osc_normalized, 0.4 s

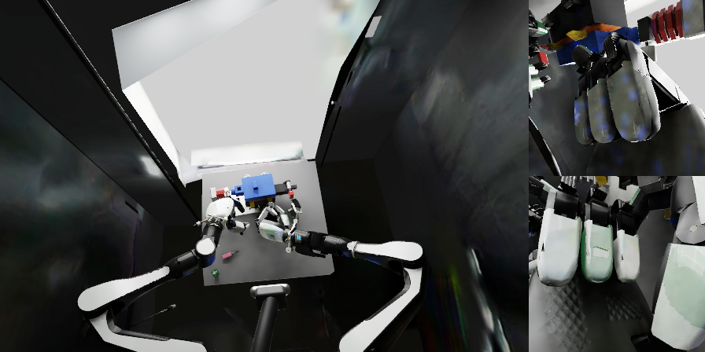R 456 -10 87, 52 3 -86, 4 -100 -1, 16, tips 47 88 68, 52 49 74, 23 78 2, 36 76 -13, 48 75 -28. L 411 88 145, 19 -86 -47, 96 25 -7, 40, tips 29 -109 66, 35 -47 72, 9 -85 -1, 27 -83 -16, 40 -82 -29. Camera 74 8 1189, 43 0 -90, -4 -100 -2

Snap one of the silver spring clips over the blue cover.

[0.016, 0.000, 0.012, -0.021, 0.153, -0.003, 1.00, 0.000, 0.000, 0.000, 0.000, 0.000, 0.000, 0.000, 0.000, 0.000, 0.000, 0.000, 0.000, 0.000, 0.000, 0.000, 0.000, 0.000, 0.000, 0.000, 0.000, 0.000, 0.07, 0.000, 0.000, 0.000, 0.000, 0.000, 0.000, 0.000, 0.000, 0.000, 0.000, 0.000, 0.000, 0.000, 0.000, 0.000]
